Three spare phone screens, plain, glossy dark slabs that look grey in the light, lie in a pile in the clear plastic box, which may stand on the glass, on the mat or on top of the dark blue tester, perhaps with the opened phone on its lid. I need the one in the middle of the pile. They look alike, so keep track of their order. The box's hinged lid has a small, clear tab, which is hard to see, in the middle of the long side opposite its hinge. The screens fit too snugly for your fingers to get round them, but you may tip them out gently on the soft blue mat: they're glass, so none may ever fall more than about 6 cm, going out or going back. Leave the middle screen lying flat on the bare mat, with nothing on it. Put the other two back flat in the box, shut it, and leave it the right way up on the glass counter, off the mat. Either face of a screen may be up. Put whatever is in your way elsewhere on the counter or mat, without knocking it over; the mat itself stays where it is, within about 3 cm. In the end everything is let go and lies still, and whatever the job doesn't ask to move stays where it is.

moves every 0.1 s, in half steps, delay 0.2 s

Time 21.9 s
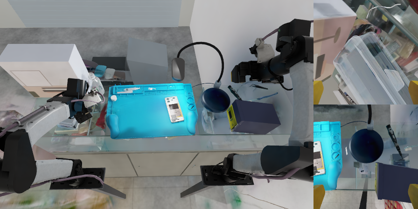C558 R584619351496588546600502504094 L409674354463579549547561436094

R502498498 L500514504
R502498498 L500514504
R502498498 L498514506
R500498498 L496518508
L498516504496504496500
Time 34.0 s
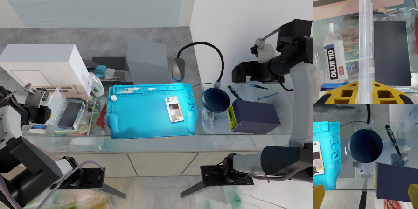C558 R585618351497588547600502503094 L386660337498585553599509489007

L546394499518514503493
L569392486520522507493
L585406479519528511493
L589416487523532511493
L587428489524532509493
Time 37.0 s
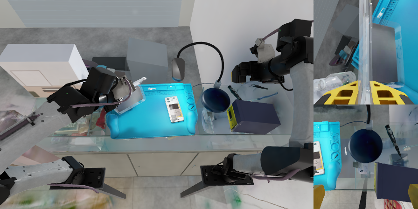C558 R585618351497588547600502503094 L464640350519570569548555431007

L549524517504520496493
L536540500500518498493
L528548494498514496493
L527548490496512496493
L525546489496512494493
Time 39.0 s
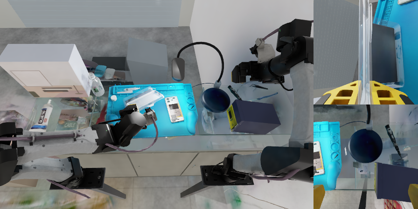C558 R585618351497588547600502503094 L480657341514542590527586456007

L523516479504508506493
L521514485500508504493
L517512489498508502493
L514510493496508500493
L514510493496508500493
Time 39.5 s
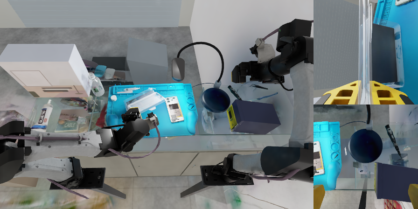C558 R585618351497588547600502503094 L482658339514538591524588459007

L514510493496508500493
L514510493496508500493
L514510493496508500493
L514510493496508500493
L514510493496508500493
L514510493496508500493
L514510493496508500493
L516510493496508502493
L516510493496508502493
L514508495496508500493
L514508495494508500493
L514508495494508500493
L514508495496508500493
L514508495496508500493
L514508495494508500493
L514508495494508500493
L514508495494508500493
L514508495494508500493
L516508495496508500493
L516508495496508500493
L514508495494508500493
L514510495500508504493
L514512495506508506493
L514514495510508509493
L514514495511508511493
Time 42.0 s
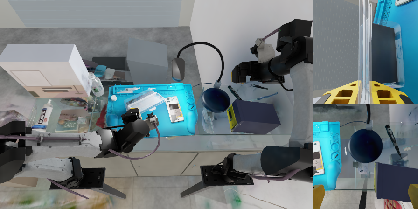C558 R585618351497588547600502503094 L482658339514537592524589461007

L514514493511508511493
L517516489509508511493
L519516487509508511493
L519514485509506511493
L517514485509506511493
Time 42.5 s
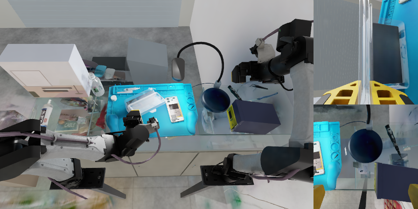C558 R585618351497588547600502503094 L482660338512528595518594470007

L517514483509506511493
L515514485509504511493
L515514485511504511493
L513516485511504511493
L513516483509504513493
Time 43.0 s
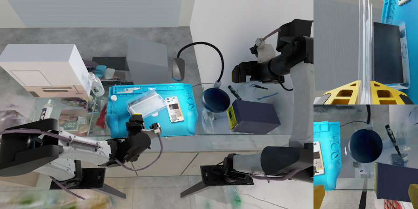C558 R585618351497588547600502503094 L484662336512519597513597480007

L511514489505504510493
L511514489505504510493
L509516488507504510493
L509516488505504510493
L511516489503506512493
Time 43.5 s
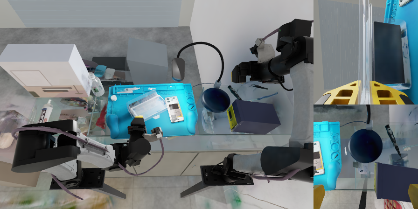C558 R585618351497588547600502503094 L486663333511512599511599487007

L511516489505504510493
L509516490503504510493
L508514492501504510493
L506512496500506508493
L506510498500504506493
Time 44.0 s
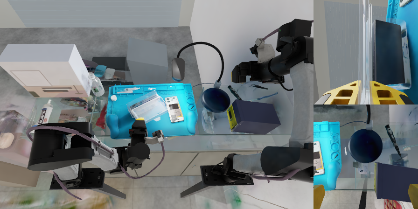C558 R585618351497588547600502503094 L487664332511509599508599490007

L506510498498504506493
L506510498498504504493
L508508496498506502493
L508508498
L508510498498504504493
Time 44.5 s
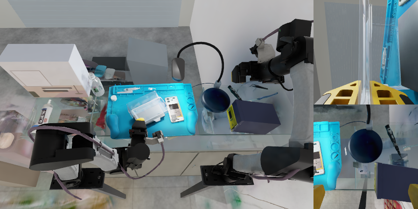C558 R585618351497588547600502503094 L486664332511508599506599491007

L508510498498504504493
L508508498
L508508498
L508508498
L508508498
L508508498
L506508498
L506508498
L506508498
L506508498
L506508498
L506508498
L506508498
L506506498
L506506500
L506506500
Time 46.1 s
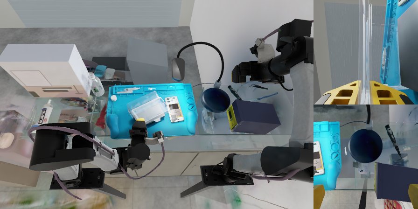C558 R585618351497588547600502503094 L487664332511509599506599491007

L504506500
L500498508498504500493
L495490518496504500493
L491482525494504498493
L488474531494506496493
L488474531496504498493
L488474531
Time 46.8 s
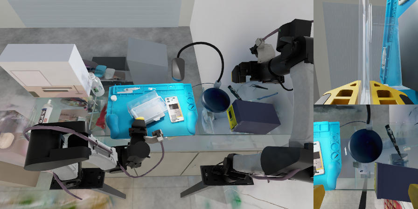C558 R585618351497588547600502503094 L486664333511511599505599489007

L484474535500506498493
L480478541
L475482545502506498493
L477484545502506500493
L479484545502508500493
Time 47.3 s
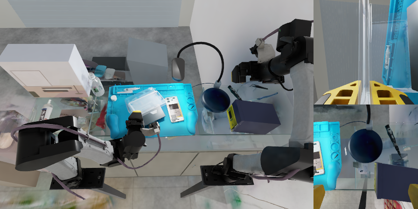C558 R585618351497588547600502503094 L482661341510512599507599487007

L480482543502508500493
L484464535500508500493
L489446525498508498493
L497422516498508494493
L501408512499504488493
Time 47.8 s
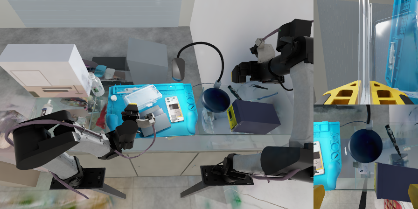C558 R585618351497588547600502503094 L477661349511515598504599484007

L512390501493502478493
L519376491490500465493
L509364484489496455493
L499366480487492451493
L471386482487488455493
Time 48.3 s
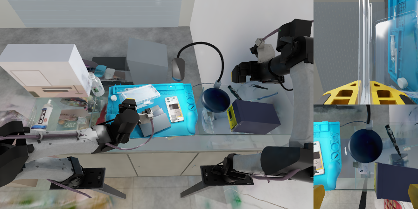C558 R585618351497588547600502503094 L475651348509530595496595470007

L453402487486484459493
L442418493488484463493
L436426498486480463493
L430430498482478463493
L446438499488480465493
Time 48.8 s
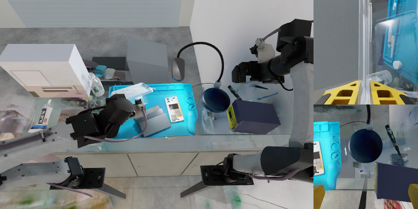C558 R585618351497588547600502503094 L466639343504546589507589454007

L448442499488480461493
L440450495482476461493
L432454494478472459493
L438452494481472455493
L444458495483474451493
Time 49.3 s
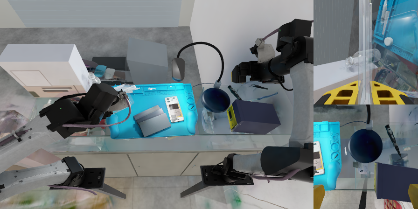C558 R585618351497588547600502503094 L450636341493562578524577441007

L448466493483474451493
L454472491485476451493
L458474492487476451493
L462478494489476451493
L464480496493478452493
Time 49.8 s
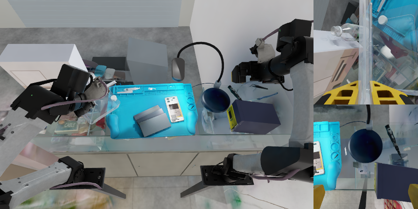C558 R585618351497588547600502503094 L434634339491578562554556437007

L466486498495478452493
L468488498495478452493
L470490500497480454493
L472490504501480454493
L472492504505480454493
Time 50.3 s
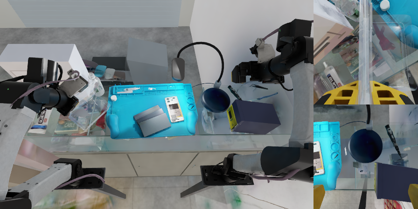C558 R585618351497588547600502503094 L421637336498587549580531449007

L472494504507480454493
L472500504509482456493
L474506506511482457493
L474516505511480457493
L476524503511480457493
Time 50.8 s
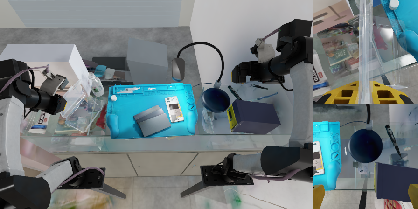C558 R585618351497588547600502503094 L410640335510589545595505470007

L476532505513478457493
L475534509516476457493
L477538511520476459493
L479542511520474461493
L491522512520484471493
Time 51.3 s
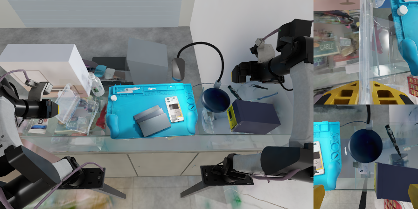C558 R585618351497588547600502503094 L402650333523585547597479491007

L497520514517488477493
L497518518519490481493
L495524514517490483493
L499510510515492487493
L501506512515496491493
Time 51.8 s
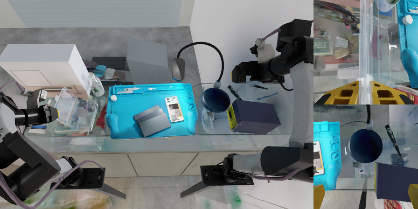C558 R585618351497588547600502503094 L398659334529580553594465502007

L501504516514498495493
L503508514512500495493
L503506512512500495493
L503506510512500497493
L503508510510500499493
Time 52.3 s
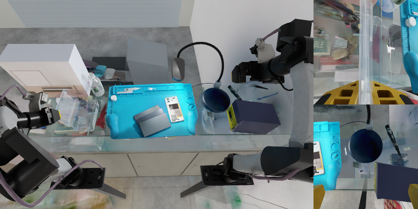C558 R585618351497588547600502503094 L398663334530578555592461505007

L504510506508500498493
L502512504506500498493
L502510502
L500508500
L500506498
